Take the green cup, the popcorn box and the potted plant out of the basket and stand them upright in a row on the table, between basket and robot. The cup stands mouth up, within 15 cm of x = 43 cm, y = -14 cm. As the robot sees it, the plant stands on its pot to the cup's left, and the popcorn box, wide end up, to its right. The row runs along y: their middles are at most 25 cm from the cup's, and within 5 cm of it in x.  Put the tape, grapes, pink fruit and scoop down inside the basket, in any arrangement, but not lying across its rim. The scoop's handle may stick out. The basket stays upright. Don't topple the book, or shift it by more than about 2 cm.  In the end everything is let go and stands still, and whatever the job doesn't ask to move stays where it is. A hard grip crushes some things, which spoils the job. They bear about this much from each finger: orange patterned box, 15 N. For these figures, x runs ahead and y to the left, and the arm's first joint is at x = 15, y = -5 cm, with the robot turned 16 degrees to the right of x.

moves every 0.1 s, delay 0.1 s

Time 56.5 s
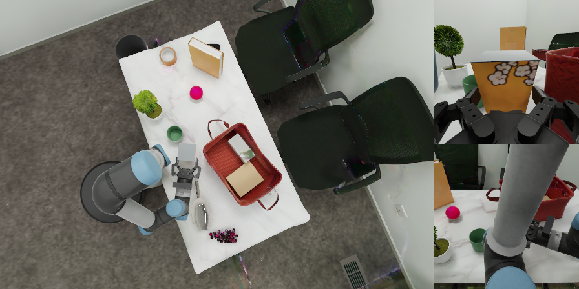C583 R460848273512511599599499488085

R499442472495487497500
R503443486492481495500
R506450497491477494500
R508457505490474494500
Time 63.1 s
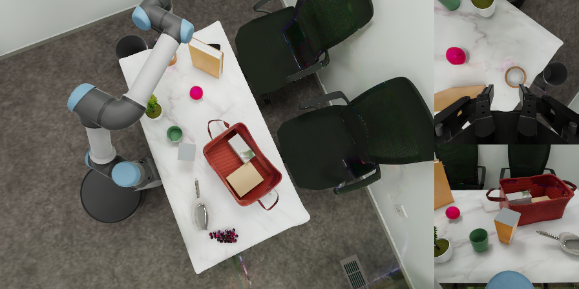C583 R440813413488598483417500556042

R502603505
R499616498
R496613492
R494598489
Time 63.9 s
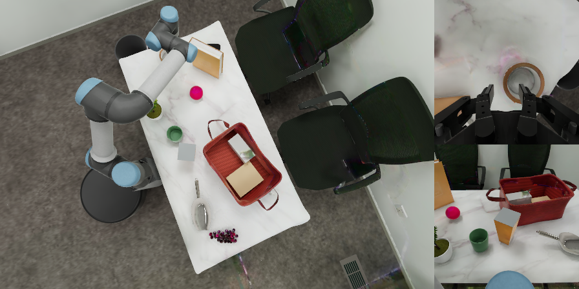C583 R440856413488598483417500556042

R499507497
R499503498
hold
hold
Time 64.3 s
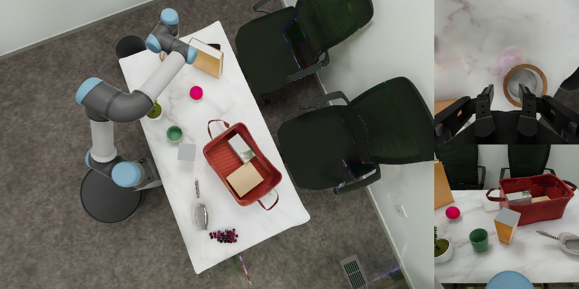C583 R440859412488598483417500556042

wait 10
R500506499
R500512499
R500515498
R500520498
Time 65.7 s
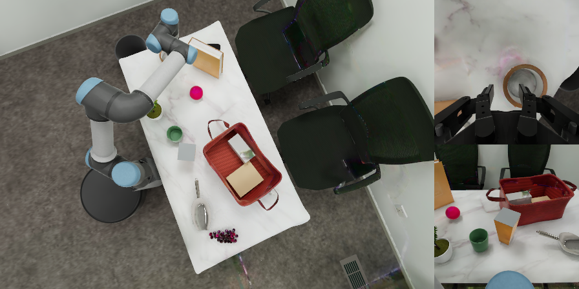C583 R440859412488598483417500556042

R500523498
R500525498
R500527499
R500528499
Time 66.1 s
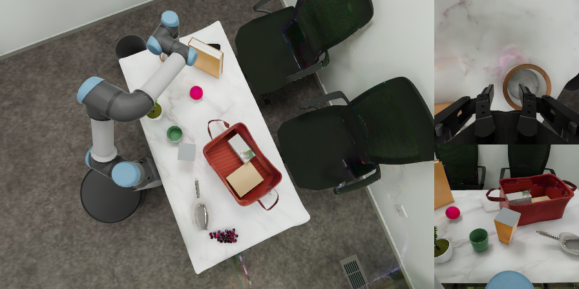C583 R440864412488598483417500556042

R500527499
R500525498
R500523498
R500519498
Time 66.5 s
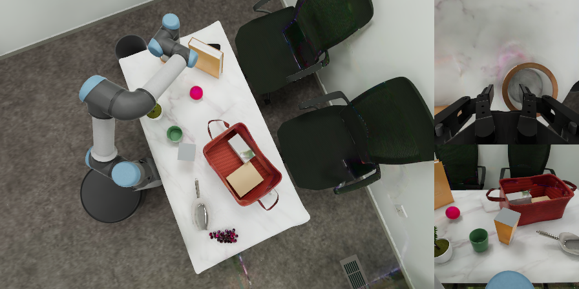C583 R440869412488598483417500556042

R500516498
R500512498499500500460
R500509498499500500460
R500506498499500500460
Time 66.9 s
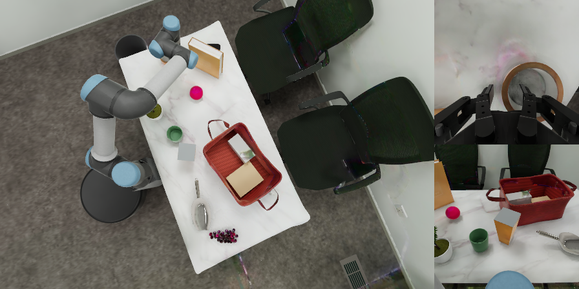C583 R440872412488598483417500556042

R500505498
R500504498500500500469
R500504499500500500484
R499503499500500500488
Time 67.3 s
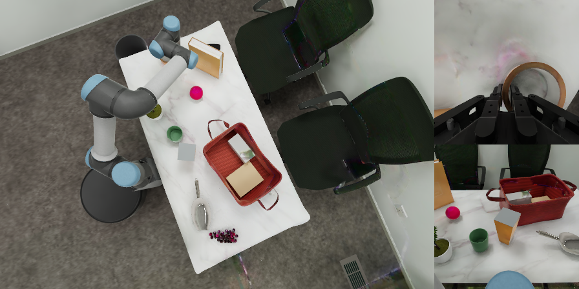C583 R440872412489598483417500556012

R499502498500500500488
R499502498500500500488
R499501498
R499501498
R499501498
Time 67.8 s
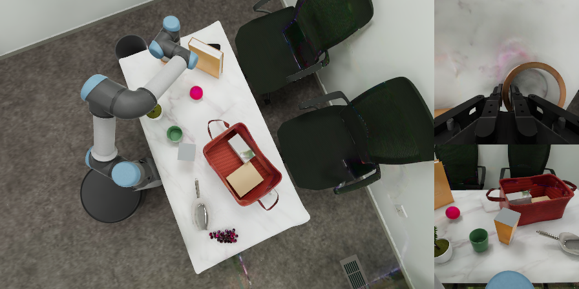C583 R440872412489598483417500556012

R499501498
R499501498
R499501498
R499501498
R499501498
R499492498
R499483498
R499464497
R501447496
R506434487
R510427478500501500490
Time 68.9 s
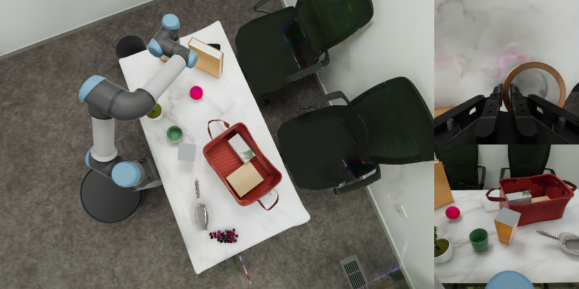C583 R440864411488598482417500556012

R516427466
R520428457501502500490
R523432449
R525436444501502499490
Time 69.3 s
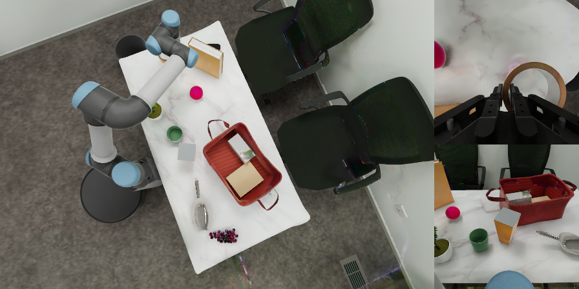C583 R443848403488598483418500557012

R526439440501502499490
R527442438
R527444436501502500490
R528446434
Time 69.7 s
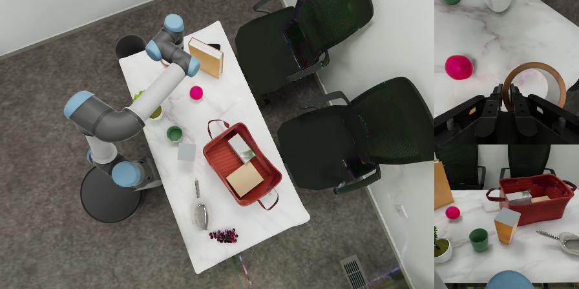C583 R450834389488598484419500558012

R528448433501502500490
R528449432
R521461448
R514473464
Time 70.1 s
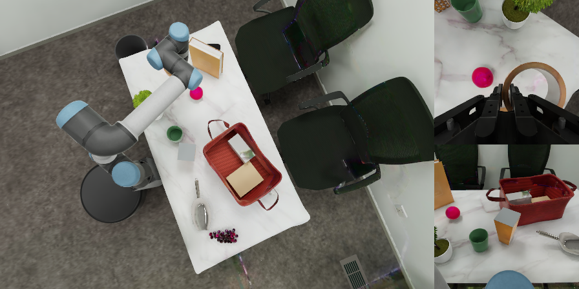C583 R456822373488598484420500560012

R507484479
R503491489
R501495494
R500497497
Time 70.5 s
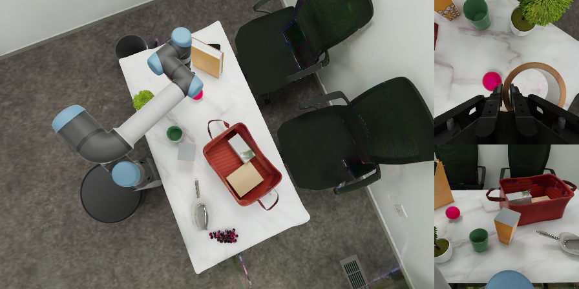C583 R458818368488598485420500560012

hold
hold
hold
hold
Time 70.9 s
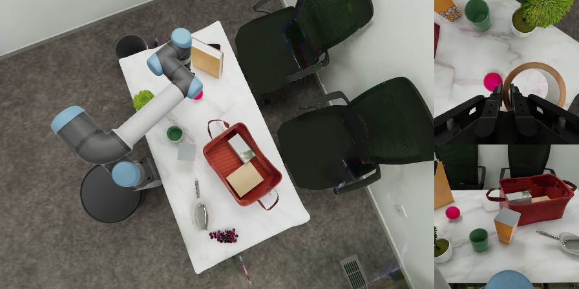C583 R458818368488598485420500560012

R500501502
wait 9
R506500495500501500490
R525502481500502500490
R551503458500504500490
R579505429500506499490
R601506397500507499490
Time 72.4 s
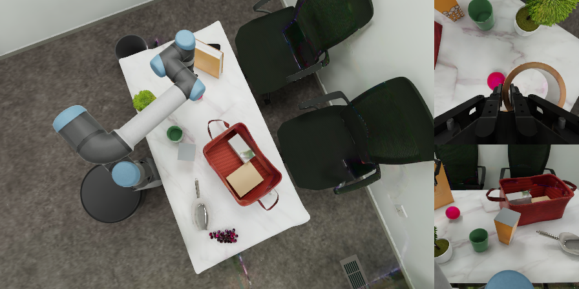C583 R466818363488598485421500561012

R584505410500506499490
R590506387500507500490
R563505413500505500490
R569506388500507500490
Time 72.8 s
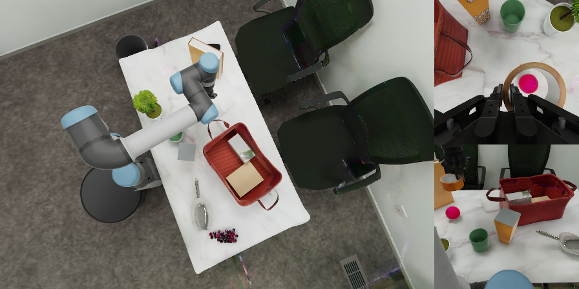C583 R488820339487598486425500566012

R550504412500505500490
R554505385499507500490
R552506364499508500490
R540505386499506500490
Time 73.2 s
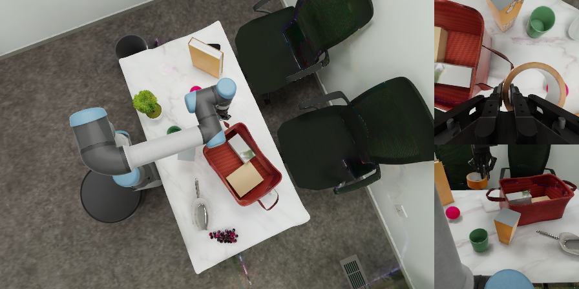C583 R500821318487598486428500569012

R534506374499507501490
R524506376499506501490
R516505382499506501490
R509504403499505501490
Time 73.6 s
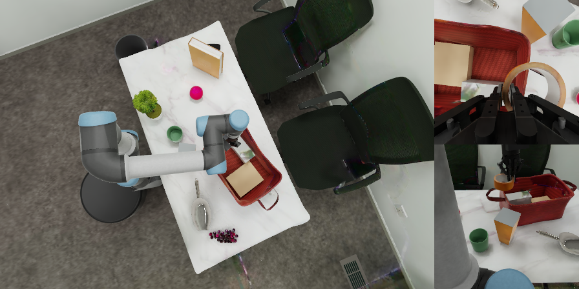C583 R510823284485598486432500573012

R504503433499504501490
R501502459
R499501478
R498500489
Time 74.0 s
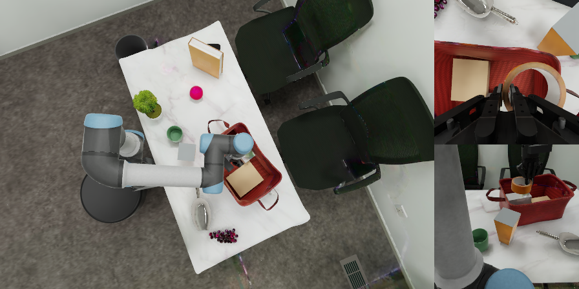C583 R511824270484598486434500575012

R498500494
R498499497
hold
hold
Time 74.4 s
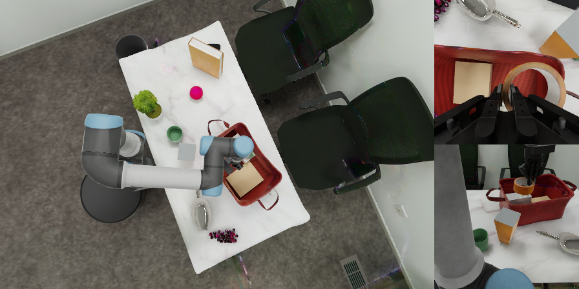C583 R511824267484598486435500576012

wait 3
R503511501
R509537501
R514573501
R516607501
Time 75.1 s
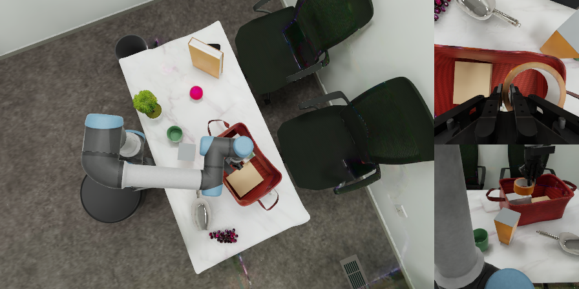C583 R511826267484598486435500576012

R511628502
R507605502
R500599502
R496577502
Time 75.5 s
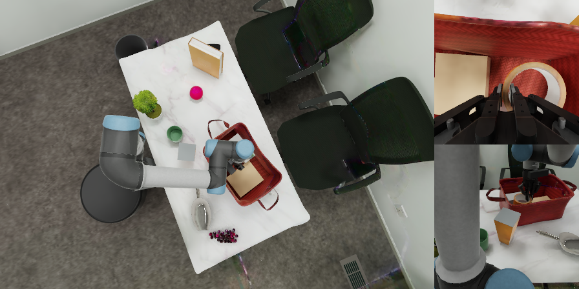C583 R515855267484598486435500576012

R496555502
R496535502
R498520501
R499511501
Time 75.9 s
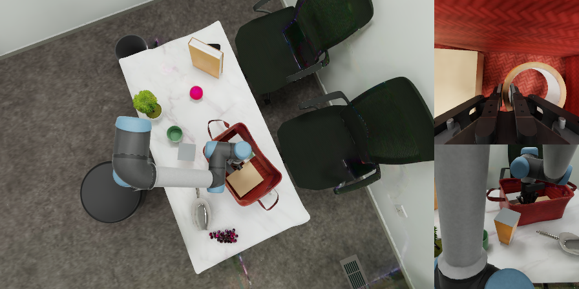C583 R514867267484598486435500576012

R499506501
R500504501
R500503501
R500502501
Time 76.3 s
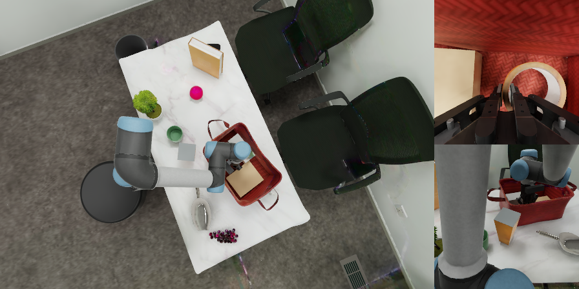C583 R514868267484598486435500576012

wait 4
R500502500
R500504500
R500506500
R500506500
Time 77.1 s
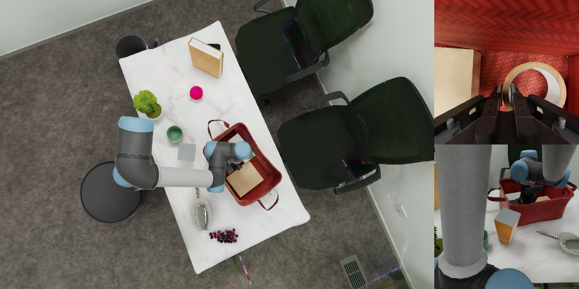C583 R514869268484598486435500576012

R500505500
R500503500
R500502500500500500520
R500501500500500500520
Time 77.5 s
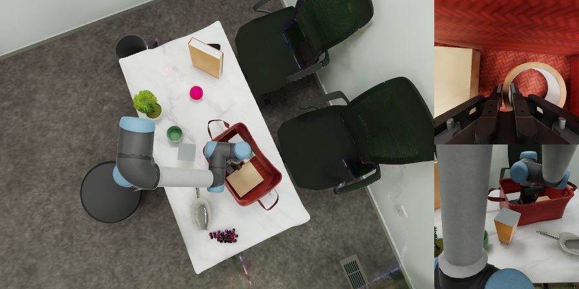C583 R514870268484598486435500576012

R500501500500500500520
R500500500500500500520
R500490499500500500516
R500480499
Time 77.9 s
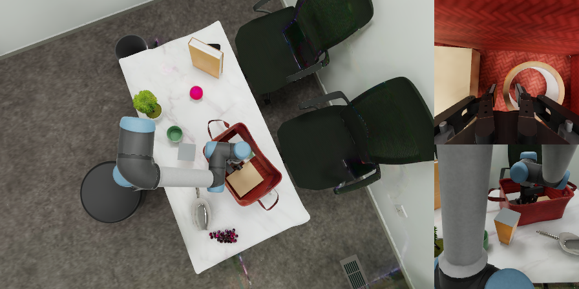C583 R514871268484598486435500576032

R500461500
R501444500
R500430504501498499500
R500421509501497499500
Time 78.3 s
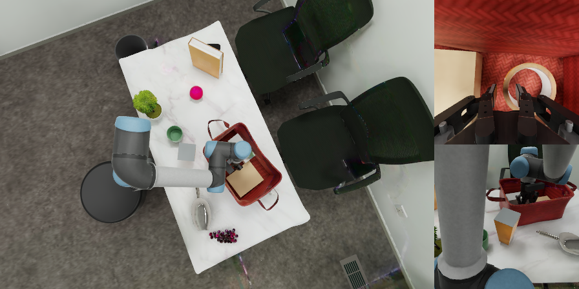C583 R513862268484598486435500576032

R498418519501496498500
R497417527501495498500
R495421538502493497500
R494424546502493497500
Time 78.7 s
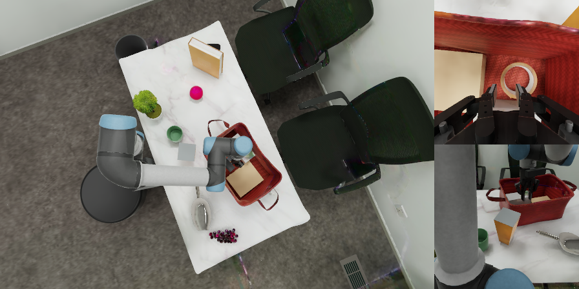C583 R513843273485598487432500573032

R492429554502492497540
R491433559502492497540
R490437564502492497540
R490441567502491496540
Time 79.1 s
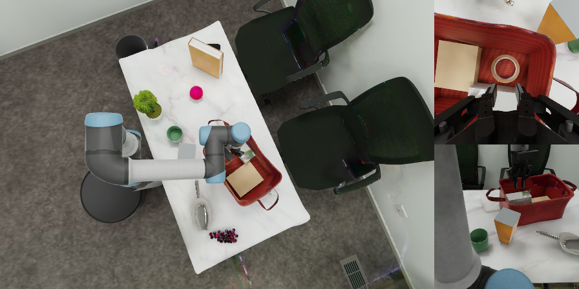C583 R511827286488598487427500569043

R492455552502493497540
R494468536501495498527
R496480520501498498513
R498488510501499499513
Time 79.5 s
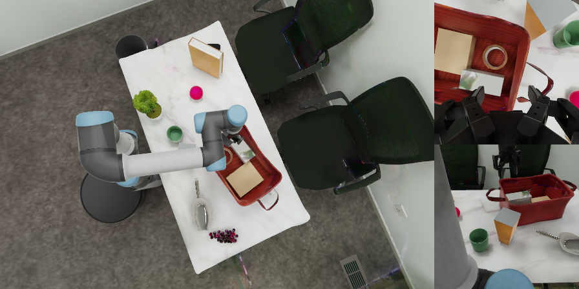C583 R510818298491599488424501565079

R499492504500500499506
R500494502
R500496501
R500497500
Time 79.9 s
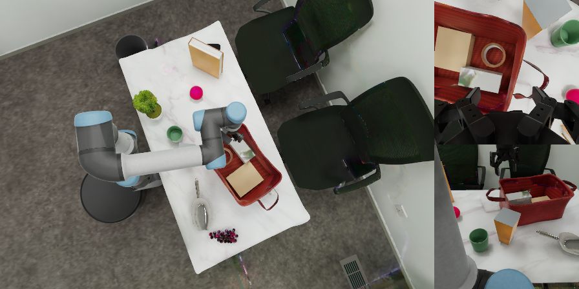C583 R510816299491599488424501564085

hold
hold
hold
hold
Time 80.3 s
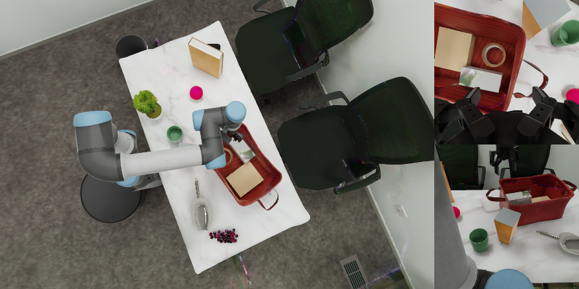C583 R510816299492599488424501565085

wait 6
R499507509501498500500
R493522537502494499500
R481543575504489498500
R462566615506483496500
R464558602505485497500
R443571621506482497500
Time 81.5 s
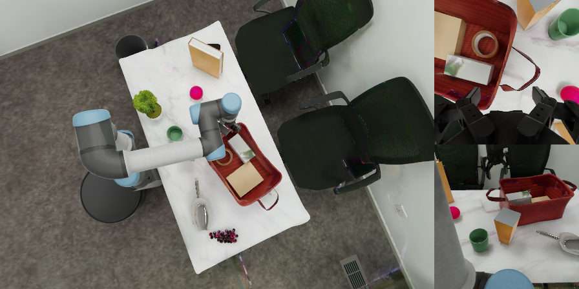C583 R505826317495599491418501557085

R452553590505486498500
R431563604506483498500
R445548577505487498500
R427555586506485498500
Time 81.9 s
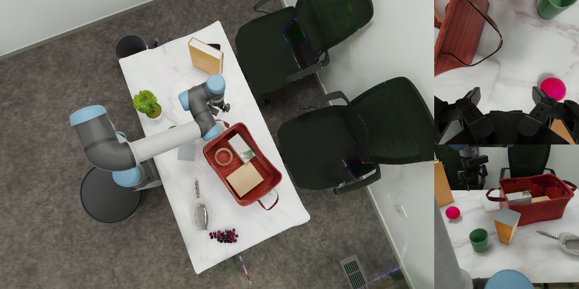C583 R493840342498600495411501546085

R420555582506485499500
R434544563504488499500
R442536550503490500500
R461523531502494500500
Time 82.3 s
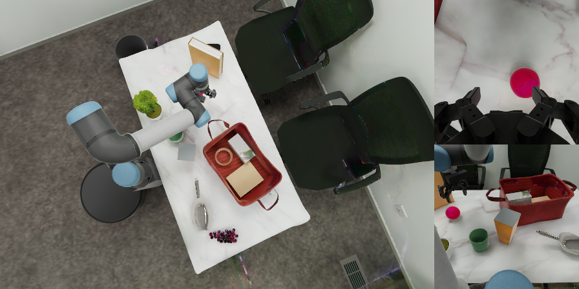C583 R477852359500600499407501536085

R476514518501496500500
R486508510
R493505505
R496503503
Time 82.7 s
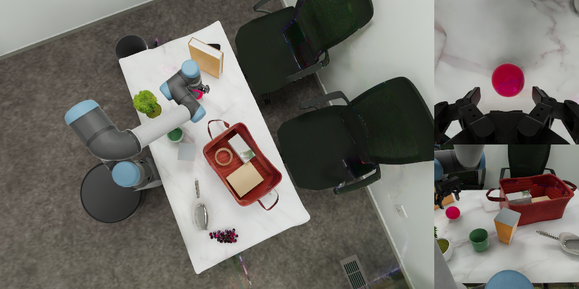C583 R471854363500600500405501533085

R497502502
R498502501
hold
hold
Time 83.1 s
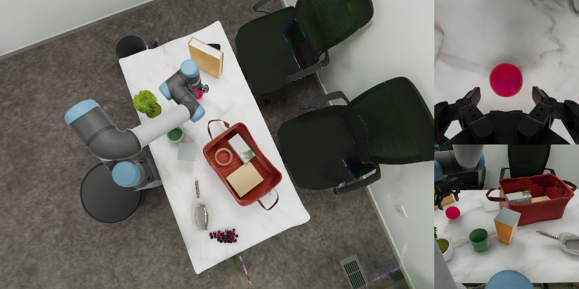C583 R471855364500600500405500532085

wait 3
R501505499
R501511499500501501500
R501514498
R501518498
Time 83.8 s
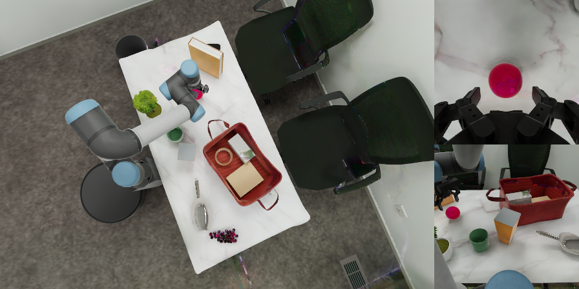C583 R471857364500600500405500532085

R501520498
R502522499
R502523499
R502524499
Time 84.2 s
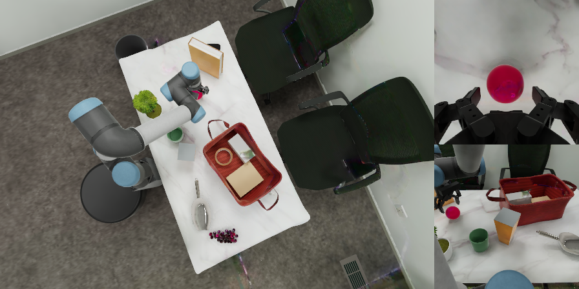C583 R471861364499600500406499533085

R501525499
R501522499
R501520499
R501517499
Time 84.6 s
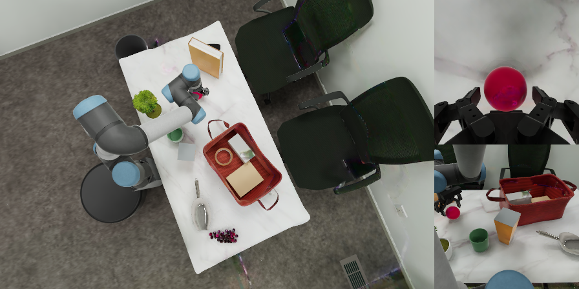C583 R471867364499600500406499533085

R501514499
R501511499
R501507499
R501504500
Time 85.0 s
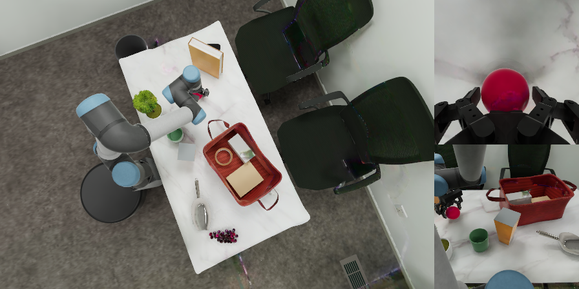C583 R471871364499600500406499533085

R501502500500500500460
R501501500500500500460
R501501499501500500460
R501500499
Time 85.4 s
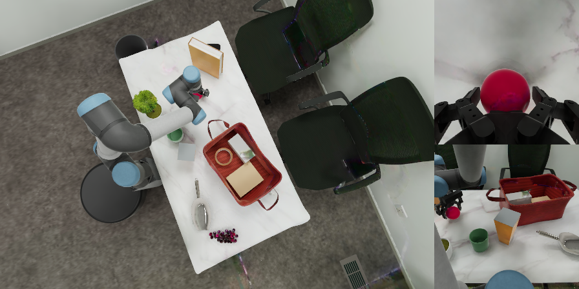C583 R471871364499600500406499533074

R501490499500500500460
R500480499500500500460
R501461496500503500460
R502444494500505500460
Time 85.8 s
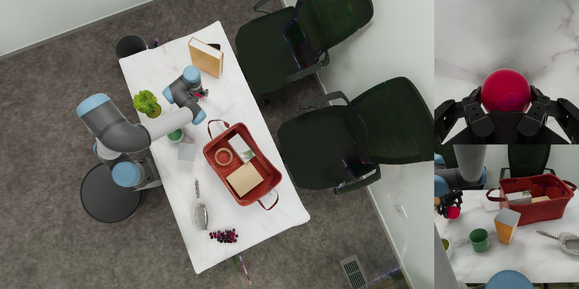C583 R471870363499600500406499533072

R506434483500512500490
R510429472500519500490
R514429460500524499490
R517431451500528499490
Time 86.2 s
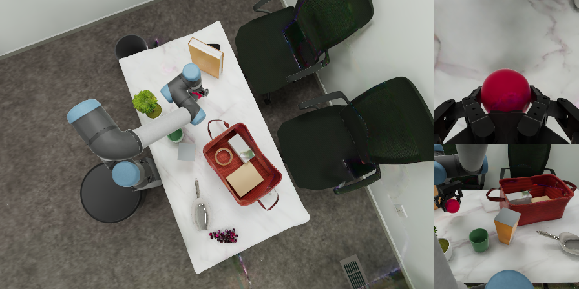C583 R472856360499600500409499541072

R519434444500530499490
R520436439500530499490
R521438436500530500490
R515453450500523500490
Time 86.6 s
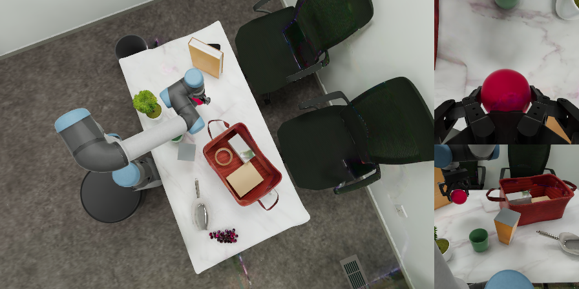C583 R476841347499600500421499562072

R516454449500523500490
R516454447500523499490
R519451442500524499490
R520448436500526499490
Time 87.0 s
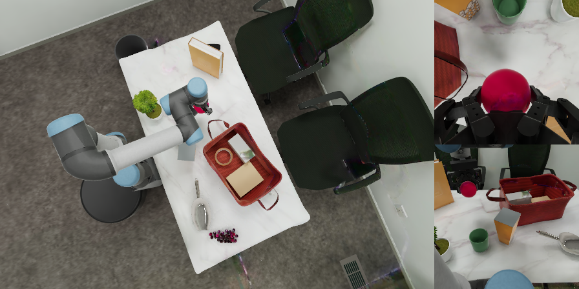C583 R481829332499600500437499578072

R521447433500527499490
R522446431500527500490
R522447430500527500490
R522447429500526500490
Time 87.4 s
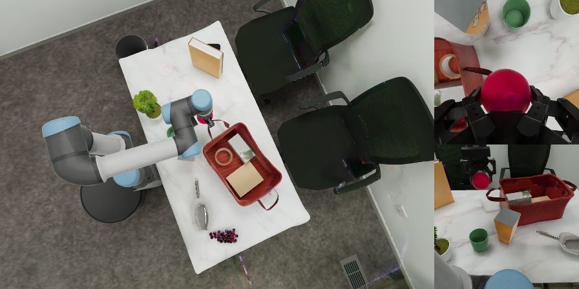C583 R486817316499600500456499590072

R516459446500520499490
R516459445500520499490
R516459444500520499490
R518455438500522500490
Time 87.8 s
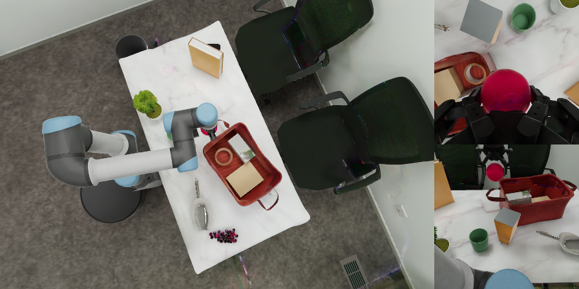C583 R490807302499600500473499596072

R515463451500517500490
R510473465500512500490
R505483480500507499490
R502490490500504499490
